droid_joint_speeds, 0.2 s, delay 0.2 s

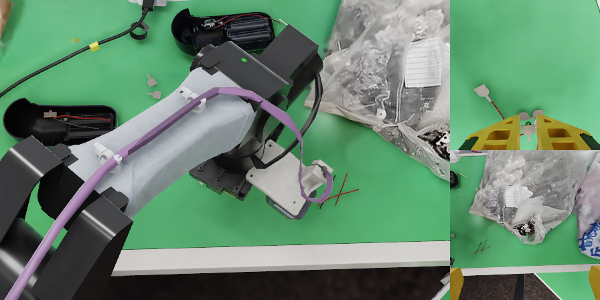R joints -13 78 98 -83 -6 -10, 277 -277 307, 46 -1 -89, -2 -100 0, 93. L joints -41 115 82 -58 0 81, 274 -8 38, -1 2 -100, -84 54 2, 8. Camera 18 1 856, 33 0 -94, -3 -100 -1

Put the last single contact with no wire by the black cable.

[0.00, 0.00, 0.00, 0.00, 0.00, 0.00, 0.00, 0.05, 0.01, 0.01, -0.01, 0.00, 0.03, 1.00]
